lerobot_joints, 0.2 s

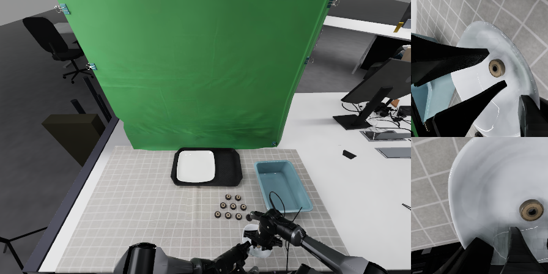R joints 37 73 -40 7 66 50, 118 -177 94, -15 3 -99, -25 -97 1, 29. L joints -88 101 -50 95 22 -26, 107 -124 83, 40 -63 -67, -37 55 -75, 3. Camera -48 33 923, 69 1 -72, 0 -100 -2
{"right_j1.pos": 36.9, "right_j2.pos": 72.8, "right_j3.pos": -39.6, "right_j4.pos": 6.8, "right_j5.pos": 66.3, "right_j6.pos": 49.8, "right_grip.pos": 29, "left_j1.pos": -87.8, "left_j2.pos": 101.4, "left_j3.pos": -50.3, "left_j4.pos": 95.2, "left_j5.pos": 21.5, "left_j6.pos": -25.7, "left_grip.pos": 3}

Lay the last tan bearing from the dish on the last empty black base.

{"right_j1.pos": 36.0, "right_j2.pos": 73.2, "right_j3.pos": -40.0, "right_j4.pos": 6.3, "right_j5.pos": 66.4, "right_j6.pos": 46.7, "right_grip.pos": 28, "left_j1.pos": -87.8, "left_j2.pos": 101.4, "left_j3.pos": -50.3, "left_j4.pos": 95.2, "left_j5.pos": 21.5, "left_j6.pos": -25.7, "left_grip.pos": 0}
